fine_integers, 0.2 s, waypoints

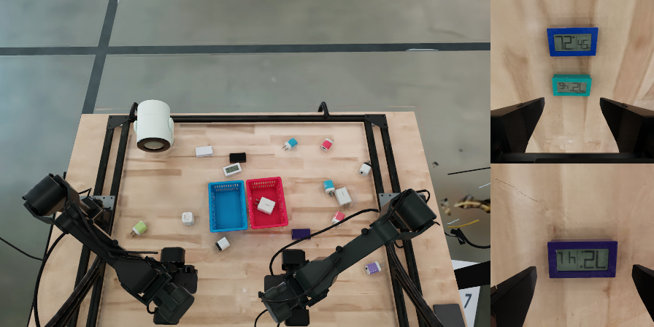R -203 -121 43, 1 10 -99, 100 -1 1, 69. L -199 186 55, 0 -20 -98, 100 -1 1, 70. Camera -273 -5 1031, 42 1 -91, 0 -100 -1
-20272,-12067,4292,-21790,-21662,-1150,6942,-19925,18617,5499,21278,20991,-2070,6964

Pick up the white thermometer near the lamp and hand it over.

-20186,-12164,5326,-21855,-21599,-1159,7072,-19923,18755,6970,21201,21039,-2075,7088
